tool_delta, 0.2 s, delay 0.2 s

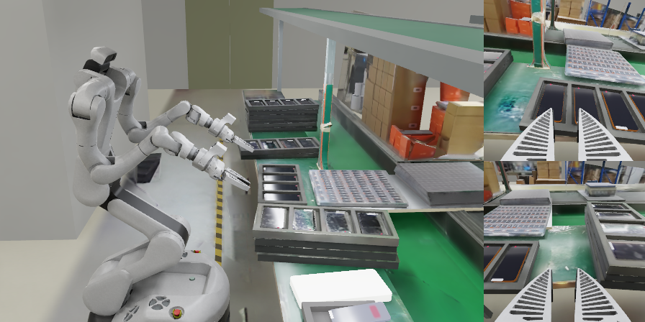R 17 721 1684, 85 53 -5, -5 -1 -100, 38. L 46 726 2178, 85 53 -6, 1 -12 -99, 39. Base. Camera 878, 0 34 94, 100 0 0

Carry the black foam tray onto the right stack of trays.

R505466546500497500494 L508475544501496504494 B500500500
